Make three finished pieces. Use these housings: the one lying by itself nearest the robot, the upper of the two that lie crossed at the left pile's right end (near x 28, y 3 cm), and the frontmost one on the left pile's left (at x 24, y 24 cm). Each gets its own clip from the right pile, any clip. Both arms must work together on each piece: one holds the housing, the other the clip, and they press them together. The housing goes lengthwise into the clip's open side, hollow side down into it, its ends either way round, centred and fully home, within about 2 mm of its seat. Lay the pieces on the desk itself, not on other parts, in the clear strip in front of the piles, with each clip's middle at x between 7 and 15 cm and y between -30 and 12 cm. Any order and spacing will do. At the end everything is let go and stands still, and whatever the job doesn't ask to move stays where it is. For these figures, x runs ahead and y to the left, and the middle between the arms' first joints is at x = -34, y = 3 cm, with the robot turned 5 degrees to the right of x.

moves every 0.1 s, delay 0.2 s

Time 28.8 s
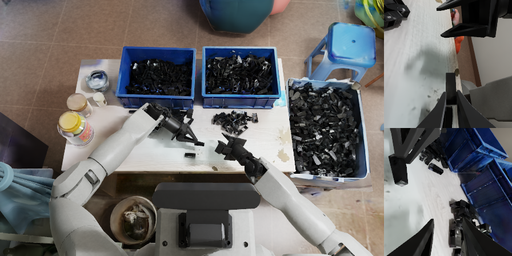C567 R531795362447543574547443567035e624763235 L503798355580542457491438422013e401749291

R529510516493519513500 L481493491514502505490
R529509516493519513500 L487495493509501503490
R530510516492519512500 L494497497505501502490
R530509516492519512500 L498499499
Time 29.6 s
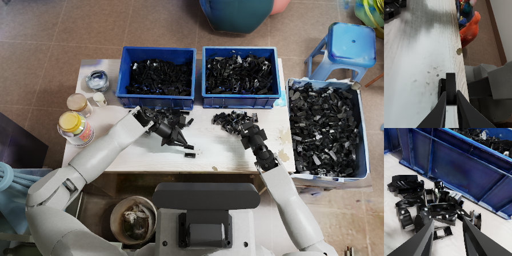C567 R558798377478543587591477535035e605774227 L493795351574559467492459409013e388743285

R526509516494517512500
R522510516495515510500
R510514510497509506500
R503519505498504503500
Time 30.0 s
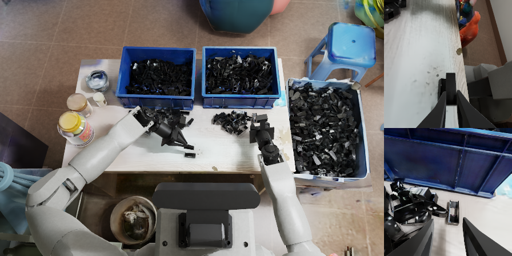C567 R570802383492548587599495512035e592779228 L493795351574559467492460409013e388743285

R500518501
R502514500
R501506500
R501502500
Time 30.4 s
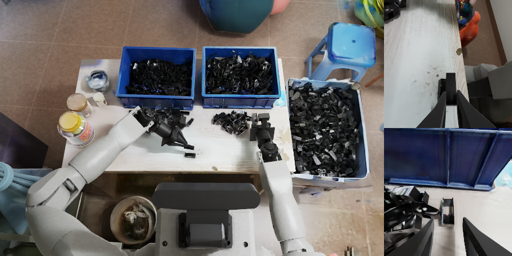C567 R572808385495550586600499506035e586780230 L494795351574559467492460409013e388743285

R500501500
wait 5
R499502502
R498504503
R498509503
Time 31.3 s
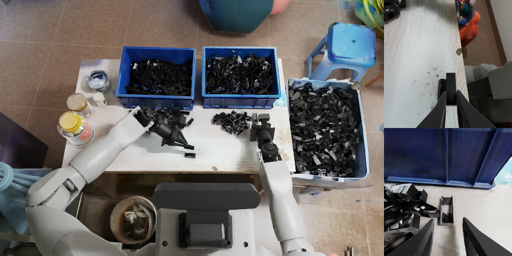C567 R572809385495550586600499506035e586780230 L494795351574559467492460409013e388743285

R498509503
R499507502501499500500
R499505503
R500505505
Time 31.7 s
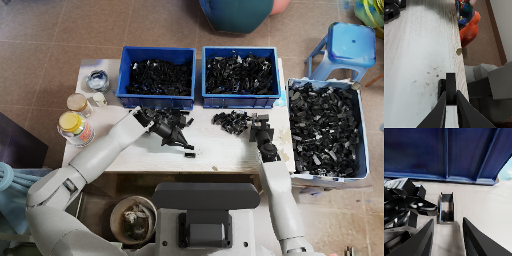C567 R572813385495550586600499506035e586780231 L494795351574559467492460409013e388743285

R500504506
R499501507
R499502506
R499501504
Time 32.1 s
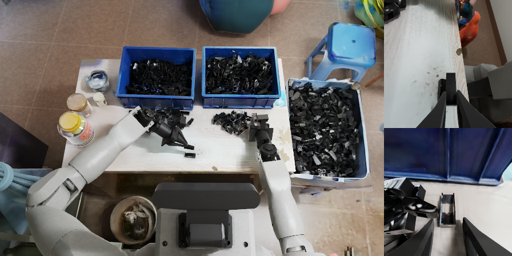C567 R571814387494550587600500507035e586780232 L494795351574559467492460409013e388743285

R499501502
hold
hold
R499501500499500500465
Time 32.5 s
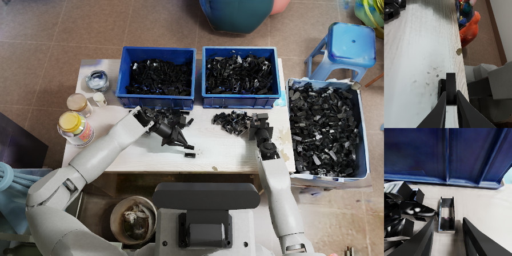C567 R572814388494549587600499507035e586780233 L494795351574559467492460409013e388743285

R499501500499500500465
R501501500499500500478
R501501500500500500482
R501501500500500500482
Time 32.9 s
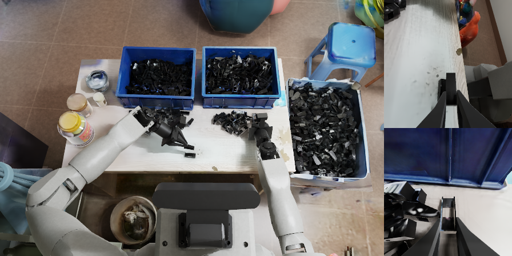C567 R571814388494550587600500507019e586780233 L494795351574559467492460409013e388743285

R501500500500500500482
R501496499
R500492498
R499483493
R499473489
R496475477501499500490
R494483467500497500490
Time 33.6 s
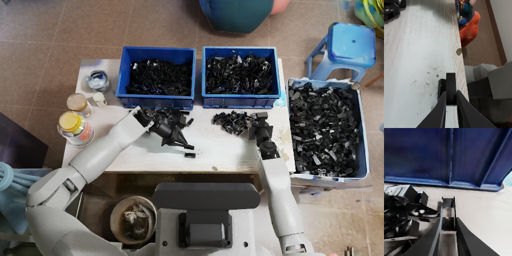C567 R571810387494550586600500507019e586780232 L494795351574559467492460409013e388743285

R486493466500490500490
R482499470500484500490
R481500477500479500490
R482497482501478499490
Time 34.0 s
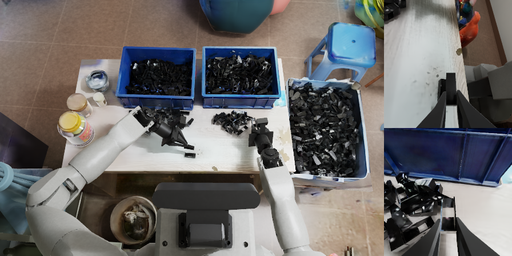C567 R566805376486550585599500516019e591779223 L494795351574559467492460409013e388743285

R482495485502477499490
R480497484501477499490
R479497484501477499490
R480497486502477499490
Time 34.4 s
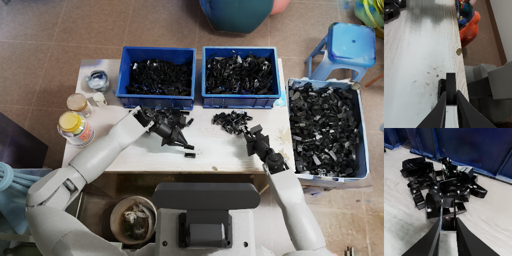C567 R557806368460551576589501546019e606773222 L494795351574559467492460409013e388743285

R481497486502477499490
R482498487501477499490
R481497487501477499490
R481496488502478499490
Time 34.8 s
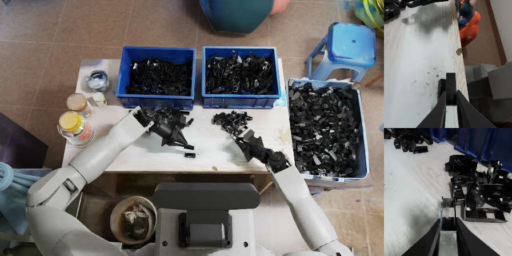C567 R547807361437550559569502573019e617767227 L494795351574559467492460409013e388743285

R480496488502478500490
R479497487502477500490
R480497488502477500490 L506501499
R480496489502478500490 L512502498
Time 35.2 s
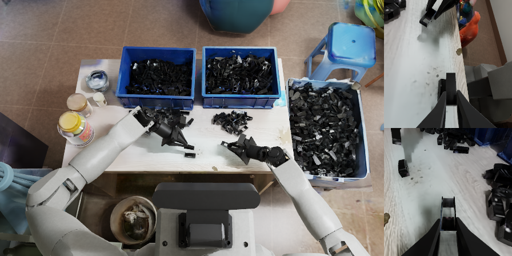C567 R537807353421550535542502591019e623763236 L494795351574559467492460409013e388743285

R485501493502483500490 L525503497
R488507496502487500490 L534504494499500499490
R494513499501493500490 L541506492
R496516500 L542505492
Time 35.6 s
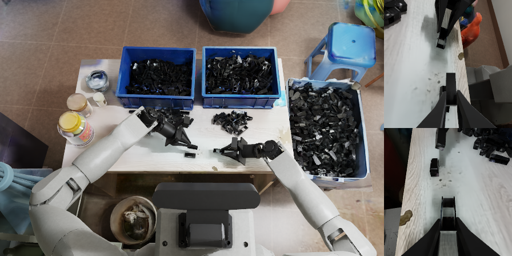C567 R531808348414550513515500599019e624762245 L499795351574559468493460409013e391745286

R497510499 L538507493
R498506498 L534509494
R498501499 L525512496
R498499500e496503498 L517516499e517513499
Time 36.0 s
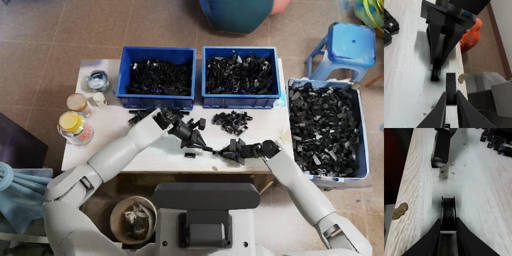C567 R530814348414551510511500599019e622763247 L515796349575558468491460409013e399750289

R498499500 L509514499e512510498
R497498499 L506511499
R497499497 L502505499
R498499497 L500502500
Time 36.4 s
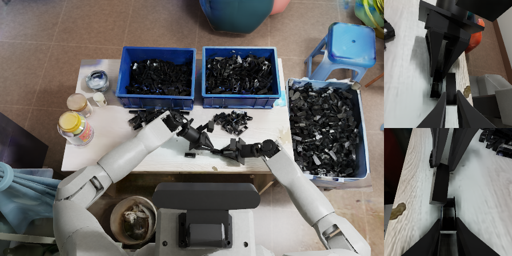C567 R530814349414550510511500599019e621764247 L522801348575558468492460409013e405754290

R499500498
hold
hold
hold
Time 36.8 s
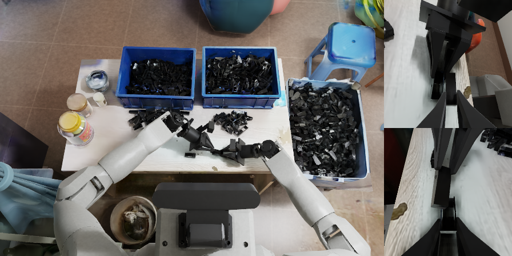C567 R530814349414550510511500599019e621764247 L521801348575558468492460409013e406754289

L501503500500499499490
L503505501501499498490
L504507501501499498490
L505506501501498498490
L504503501
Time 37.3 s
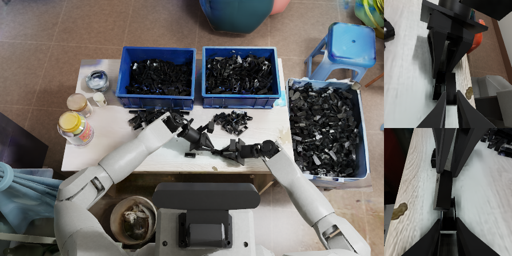C567 R530814349414550510511500599019e621764247 L522802349575558468492461408013e406755289

hold
hold
hold
hold
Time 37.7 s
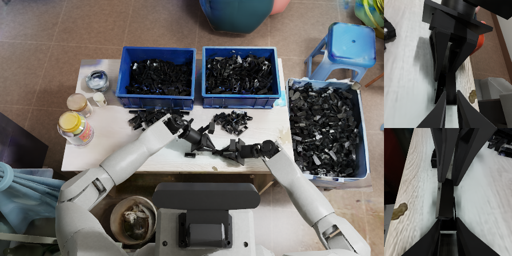C567 R530814348414550510511500599019e621764247 L523804349577557470493462408013e407756288

L501502501501500501490
L502504501501499502490
L502508502
L501511503
L500513501503501500490
L500513499506501499490
L499510499505501500490
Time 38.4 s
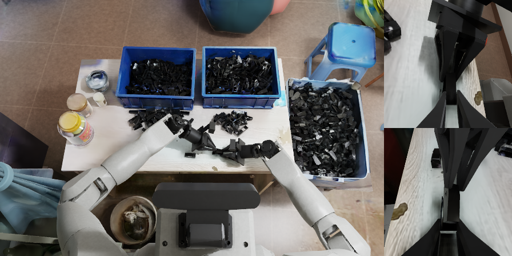C567 R530814349414550510511500599019e621764247 L524806350577557472494463407013e408756288

L498509498509500500490
L499506499514501499490
L497507499518501498490
L498506497518501497490
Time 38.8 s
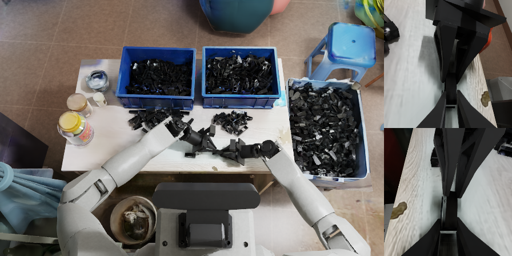C567 R530814349414551510511499599019e621764247 L525808350578558476491473404013e408757286

L497508497516500497490
R499499499 L497509497513500497490
L497508497508500497490
L498508498503500498490
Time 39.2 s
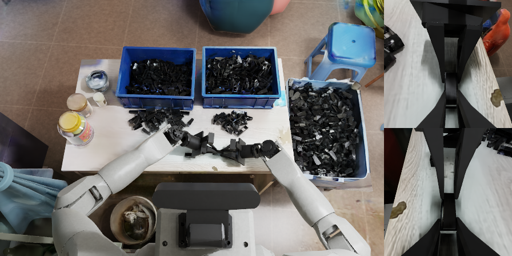C567 R530814349414551510511499599019e621764247 L525810349581557489489496401013e404758282

L498506499
L497504501
L498504500
L498504500
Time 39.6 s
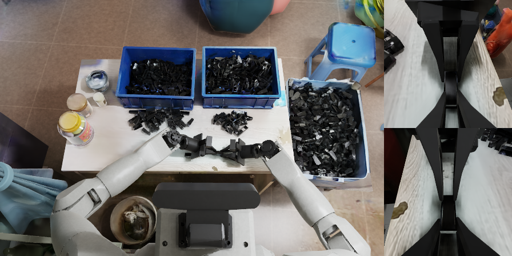C567 R530814348414551509511500599019e621764247 L524811349583555491488501401013e403758280

L498504500
L498504500
L498503500
L498503500
L499503500
L499503500
L499501500
L499499500
R500500500500500500526 L500499500500500501530
R500500500500500500526 L500499500500500501530
R500500500500500500523 L501498499500500500525
R502504500500500499505 L504494498500501498506
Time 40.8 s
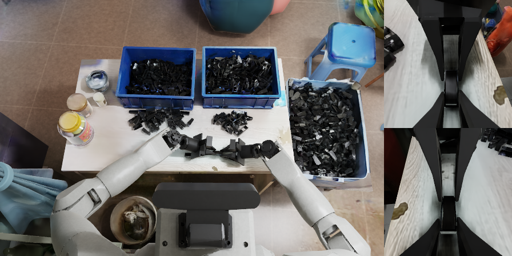C567 R529813348414550509510499599039e621764247 L523812349582557492489501401036e403758280

R502503501 L504494498
R502503500 L504494498
R502503500 L503495499
R502497500 L500492500
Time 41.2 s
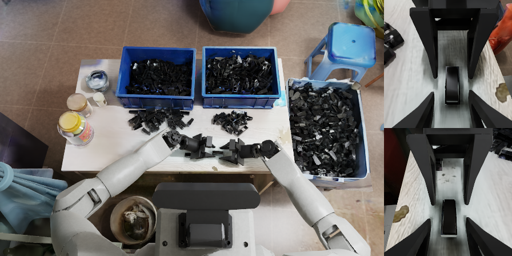C567 R529813348414550509510499599043e621764247 L523812349582557492490501401041e402758280

R502492500 L498490500
R502483499 L490484500502500499500
R503475500 L483480500
R494475503 L466481500507500499505
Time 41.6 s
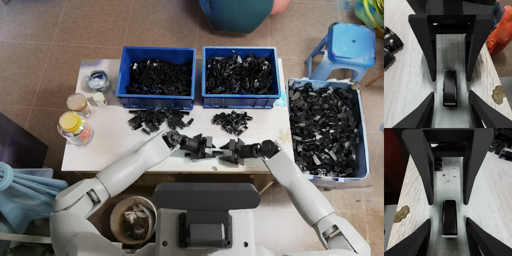C567 R529812348414550509510499599043e621764247 L524810348582556492489502401041e401757279

R484480505 L454486498512500499505
R470484506 L443493493515500498500
R460482509 L439498490515500499500
R455483512501502500488 L438498490515500499500
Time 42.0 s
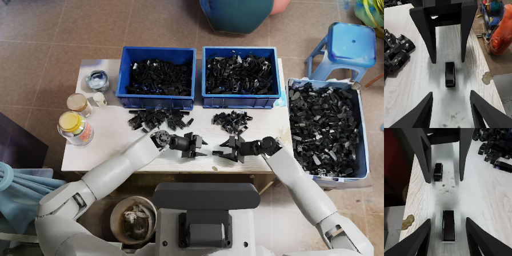C567 R527805349414551509510500599043e622763248 L512802348584554498488514402045e390752274

R454485514500503499488 L438497491515500498500e462475462
R449490516499507498493 L440494491515501498500e466474463
R445494518499511497500 L440497489515500498500
R441496518499513496500 L441499484515501498500
